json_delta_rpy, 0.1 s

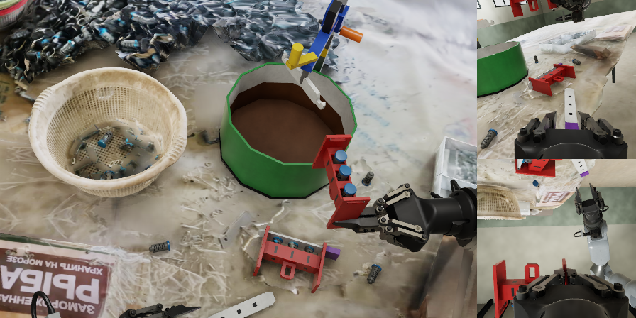R 345 -64 202, -4 100 0, -100 -4 0, 5. L 273 113 34, 39 -85 -36, -92 -35 -17, 35. Camera 9 197 851, 55 -17 -82, -9 -99 14

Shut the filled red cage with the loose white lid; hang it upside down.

{"right": {"grip": 0.00}, "left": {"position": {"x": -0.7, "y": 0.2, "z": -1.4}, "grip": 0.40}}
